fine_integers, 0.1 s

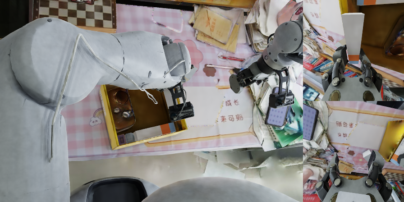R 391 -331 201, -17 -3 -98, -17 99 0, 93. L 404 -91 141, 8 -37 -93, -15 91 -37, 34. Camera 155 192 870, 26 -29 -92, -9 -96 27
39091,-33111,20054,2544,-29572,263,9318,40406,-9119,14110,-2585,30254,-5843,3376

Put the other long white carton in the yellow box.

39078,-33107,20033,2564,-29564,272,9419,40189,-8915,9773,-2646,30334,-5714,0
